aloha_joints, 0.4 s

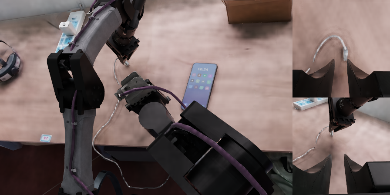R joints 52 112 40 75 14 -8, 336 131 137, 78 62 4, 61 -78 12, 21. L joints -5 149 136 -74 -40 -63, 498 276 43, 8 64 -77, 87 -42 -25, 21. Camera 1 -191 716, 42 42 -81, 19 -91 -37
[-0.080, 2.602, 2.369, -1.291, -0.697, -1.096, 0.24, 0.916, 1.959, 0.700, 1.302, 0.243, -0.132, 0.24]

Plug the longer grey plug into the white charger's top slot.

[-0.049, 2.619, 2.345, -1.212, -0.667, -1.057, 0.26, 0.916, 1.959, 0.700, 1.302, 0.243, -0.132, 0.23]
